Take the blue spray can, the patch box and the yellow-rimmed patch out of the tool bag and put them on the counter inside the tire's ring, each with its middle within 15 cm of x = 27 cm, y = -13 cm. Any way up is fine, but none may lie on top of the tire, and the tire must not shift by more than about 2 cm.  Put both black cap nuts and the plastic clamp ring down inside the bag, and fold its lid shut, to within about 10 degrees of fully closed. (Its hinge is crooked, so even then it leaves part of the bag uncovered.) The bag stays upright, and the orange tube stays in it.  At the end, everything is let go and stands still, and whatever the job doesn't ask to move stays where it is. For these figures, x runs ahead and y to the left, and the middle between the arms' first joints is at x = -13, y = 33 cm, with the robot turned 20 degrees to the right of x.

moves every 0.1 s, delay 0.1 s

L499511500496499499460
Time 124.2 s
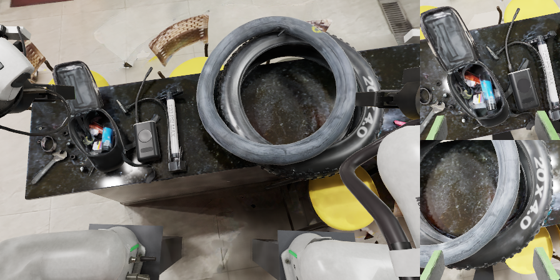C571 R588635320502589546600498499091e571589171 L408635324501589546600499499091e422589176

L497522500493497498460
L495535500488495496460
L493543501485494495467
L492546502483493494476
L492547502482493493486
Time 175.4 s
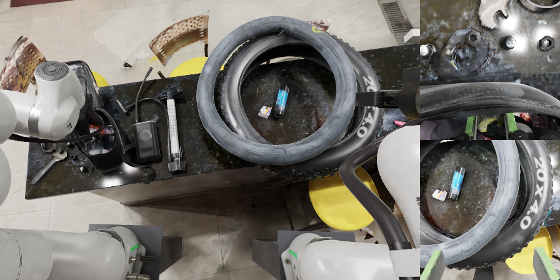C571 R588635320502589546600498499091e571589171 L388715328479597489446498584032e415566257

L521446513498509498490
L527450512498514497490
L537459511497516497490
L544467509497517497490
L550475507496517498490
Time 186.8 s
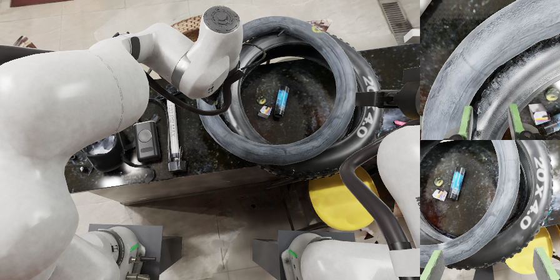C571 R588635320502589546600498499091e571589171 L498687348500600507560494580042e435567258

L445495473503487495500
L446496474503487495500
L446497474503488495500
L446498474503488496500
L446499475503488496500
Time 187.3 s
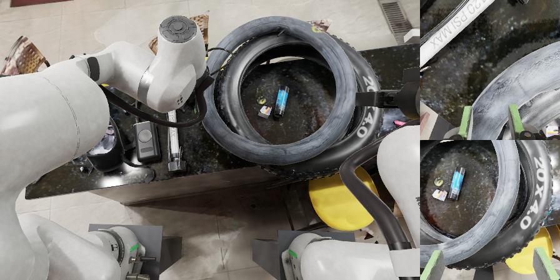C571 R588635320502589546600498499091e571589171 L481687340503600505547494588042e427564246

L446499475503488495500
L446500476503488495500
L446501476503489495500
L446502476503489496500
L447502476503489496500
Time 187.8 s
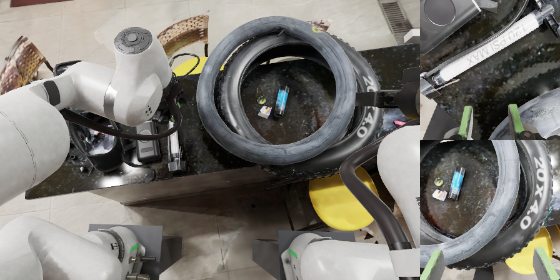C571 R588635320502589546600498499091e571589171 L465687334506600504535494594042e421563237

L448502476503489496500
L449502475503489495500
L449503475503489495500
L449503475503489496500
L450503474503489496500
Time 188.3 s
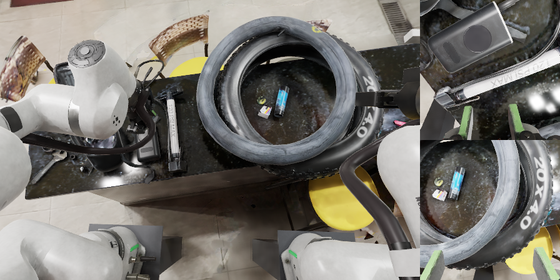C571 R588635320502589546600498499091e571589171 L446688327510599504520494598042e415564225

L450503474503489496500
L451504473502489496500
L451504473502489496500
L451504472501489497500
L452504472501489497500
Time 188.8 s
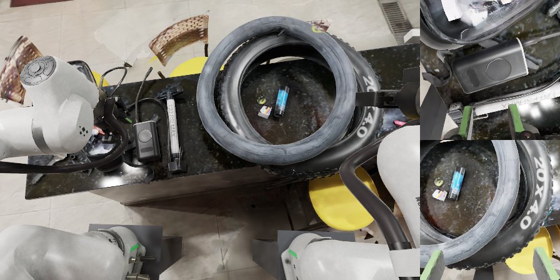C571 R588635320502589546600498499091e571589171 L429689321515599506505494600042e413566214

L451504471501490498500
L451505471501490498500
L452505471500490499500
L452505472500490499500
L452506472500490499500
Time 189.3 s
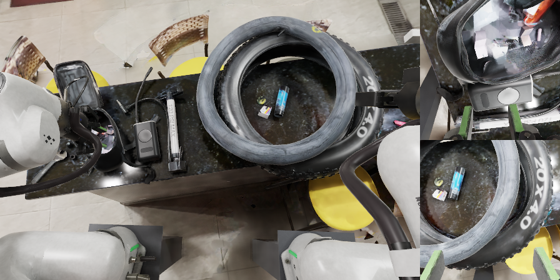C571 R588635320502589546600498499091e571589171 L411690314519598507490495599042e414568207

L453506473500491498500
L454507472499491498500
L454507472499491498500
L455506473499491499500
L454507475499490499500
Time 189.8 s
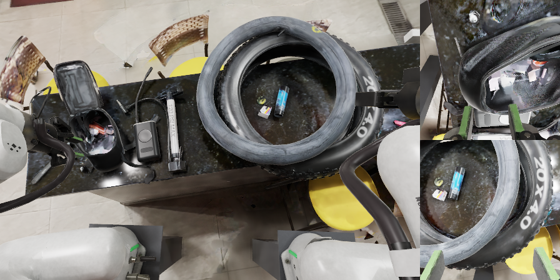C571 R588635320502589546600498499091e571589171 L394691307523597509476497597042e417569204

L454508476498490499500
L457518478497490499500
L460528479496490499500
L472538484496494500500
L481542490497497501500
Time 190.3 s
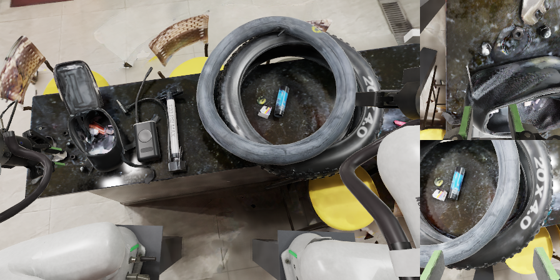C571 R588635320502589546600498499091e571589171 L382694301526596511463499593042e417568206

L490541495
L495531499
L499527500
L501522501
L502520501
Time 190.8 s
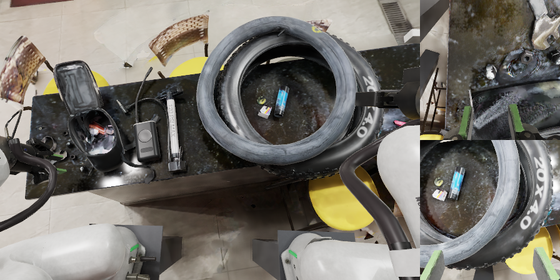C571 R588635320502589546600498499091e571589171 L379705299526596509462502592042e412565219

L502518501
L502518500
L503517499
L503517499
L503516498
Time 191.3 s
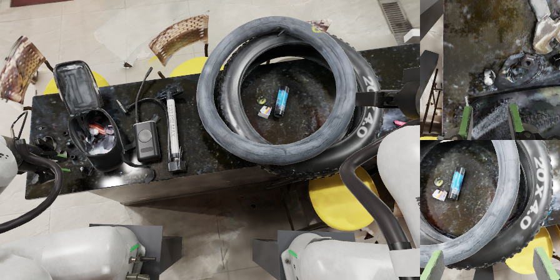C571 R588635320502589546600498499091e571589171 L379709300526596508462502592042e410564224

L503514498
L502511497
L502508497
L502506497
L501506497
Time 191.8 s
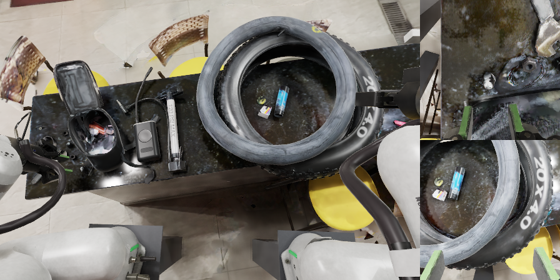C571 R588635320502589546600498499091e571589171 L380711300526596508462502593042e409564227

L501506497
L502505497
L503504498
L502502499
hold
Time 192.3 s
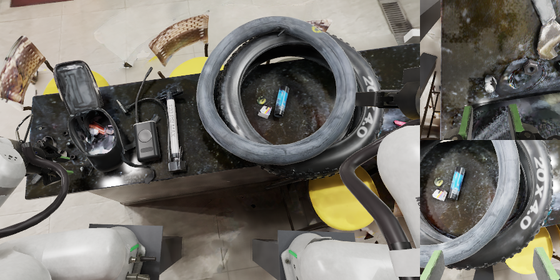C571 R588635320502589546600498499091e571589171 L380713300524597509462501593042e409564227

hold
hold
hold
L503508502
L506518504
L507524503
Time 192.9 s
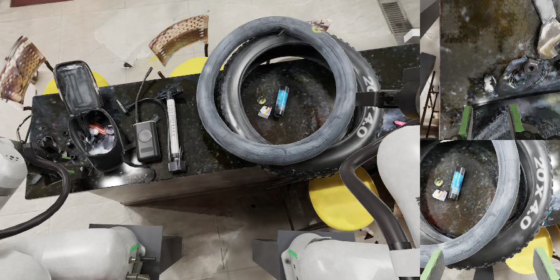C571 R588635320502589546600498499091e571589171 L380713300525596511462500592042e408564228

L506528500
L503527499497501502500
L501525499497501502500
L499522499498501502500
L498519501498501502500
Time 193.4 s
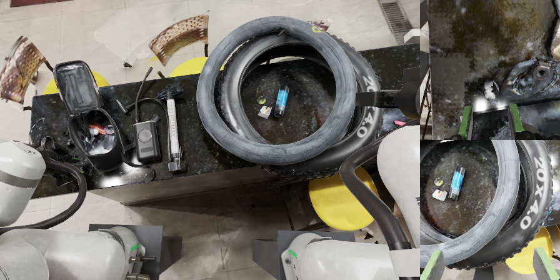C571 R588635320502589546600498499091e571589171 L384722301525596512461499592042e407564240

L495513502498502502500
L495511503498502501500
L496509503
L497507503
L499508503
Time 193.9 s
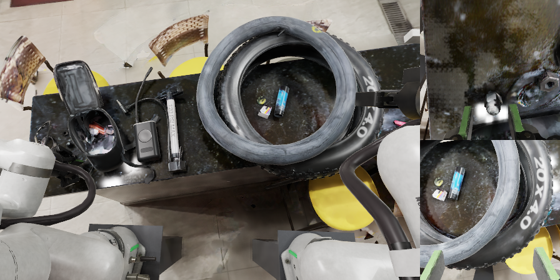C571 R588635320502589546600498499091e571589171 L384726301524597511462499592042e409565251

L500508504
L501508505
L503508505
L504506506
L504505506
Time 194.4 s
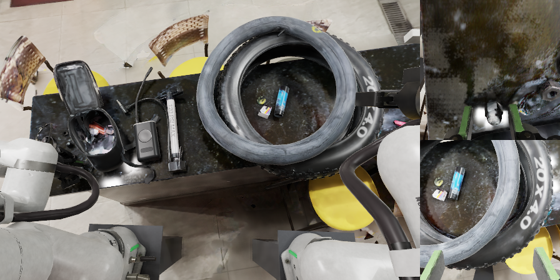C571 R588635320502589546600498499091e571589171 L383729300522597511462498592042e411566257

L505503506
L505502506
L506501506
L506501506
L505501505
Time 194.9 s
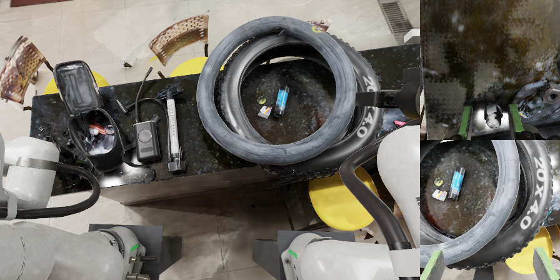C571 R588635320502589546600498499091e571589171 L384729301523597510462499593042e412567259

L502501503
hold
hold
hold
hold
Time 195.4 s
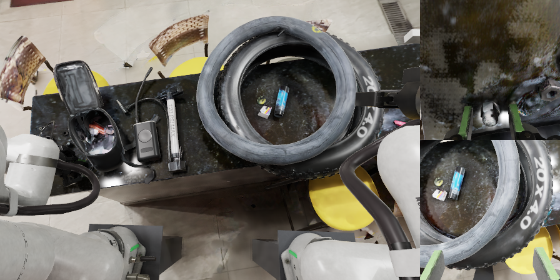C571 R588635320502589546600498499091e571589171 L385730302524597510463500593042e412567261

hold
hold
hold
hold
L501499500500500500460
L501499500500500500460
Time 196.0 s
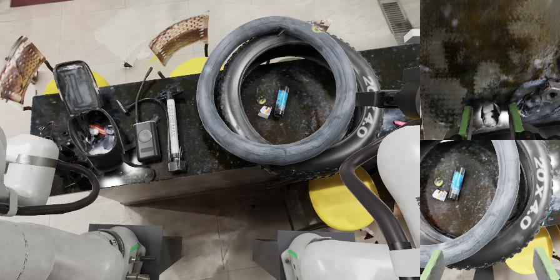C571 R588635320502589546600498499091e571589171 L384730302524597510462500593039e412567261

L501499500500500500461
L501499500500500500471
L501499500500500500480
L501499500500500500480
L501499500500500500480
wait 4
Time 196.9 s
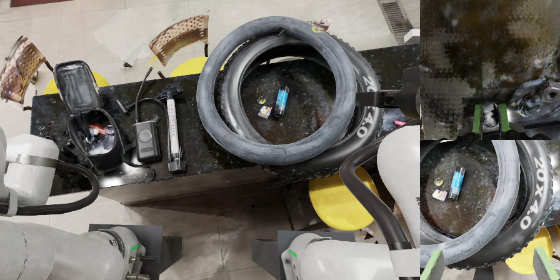C571 R588635320502589546600498499091e571589171 L384730302524597509463500593020e412567260

hold
hold
hold
hold
hold
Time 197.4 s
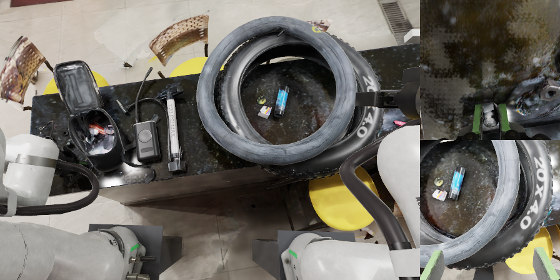C571 R588635320502589546600498499091e571589171 L385729302524597510462500593020e412567260

hold
hold
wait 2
L496490499
L494479498
L493466499
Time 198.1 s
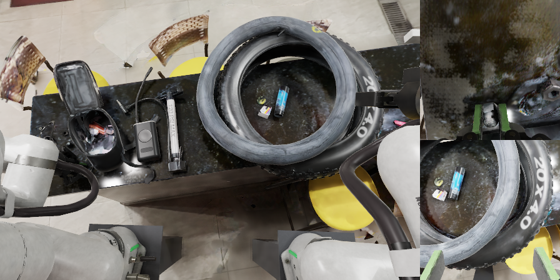C571 R588635320502589546600498499091e571589171 L384728301524597506464503593020e411566255

L495456502504498500490
L499450505505498499490e492494402
L505447508506498498490
L509447510504499498490
L511450511
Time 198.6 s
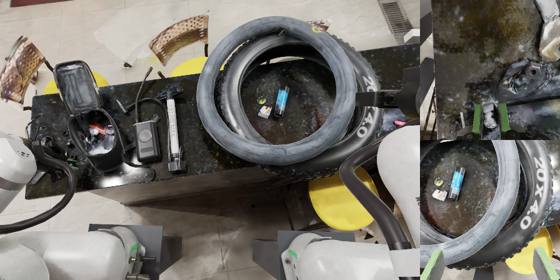C571 R588635320502589546600498499091e571589171 L382715302523597507464501593020e407564233

L514455513500502499490
L515459516498503499490
L517466522496507499490
L517472527494510500490
L519481532492512500490
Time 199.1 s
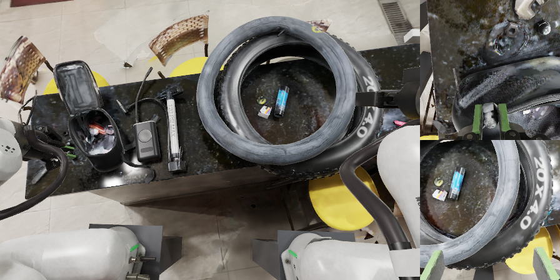C571 R588635320502589546600498499091e571589171 L387700308523597509467499595020e411566217

L522489536491513500490
L523497538490513500490
L524504539489513500490
L523518534490511500490
L521529529491509499490
